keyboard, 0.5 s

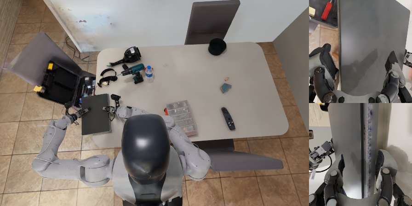R -394 1188 355, -79 54 30, 58 81 8, 62. L -561 1192 344, 41 66 63, 77 -62 15, 95. Camera 1241, -1 95 32, 100 1 0

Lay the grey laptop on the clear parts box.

R> d41 r51 s2 x2 L> d41 r51 s4 x2
